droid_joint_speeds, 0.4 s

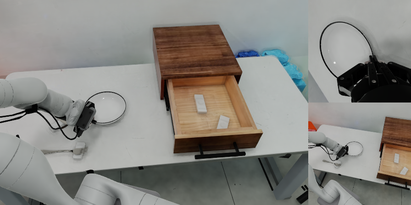R joints 109 52 225 127 152 -17 -126, 341 373 28, 49 -7 -87, -86 13 -50, 5. Camera -194 -88 858, 64 23 -73, 35 -94 0

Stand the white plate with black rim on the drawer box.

[0.04, 0.04, 0.04, -0.04, 0.03, -0.12, 0.01, 1.00]
